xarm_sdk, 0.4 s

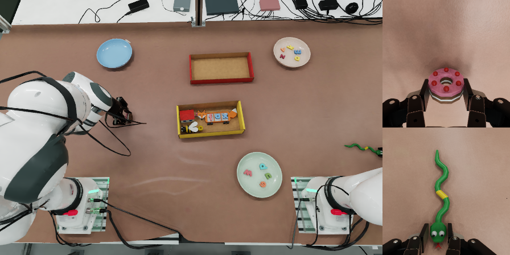R 173 -838 17, 13 44 -89, 96 -29 0, 32. L 359 354 31, 0 -28 -96, 100 -1 0, 47. Camera -12 26 938, 33 2 -94, -1 -100 -2
right.set_servo_cartesian([173.3, -838.0, 16.6, -179.8, -27.6, 73.1])
right.set_gripper_position(303)
left.set_servo_cartesian([359.4, 353.8, 31.1, -180.0, 16.3, 89.2])
left.set_gripper_position(454)

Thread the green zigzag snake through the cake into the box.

right.set_servo_cartesian([172.9, -836.5, 30.6, -179.7, -27.7, 73.0])
right.set_gripper_position(4)
left.set_servo_cartesian([359.4, 353.9, 31.1, -180.0, 16.4, 89.2])
left.set_gripper_position(73)
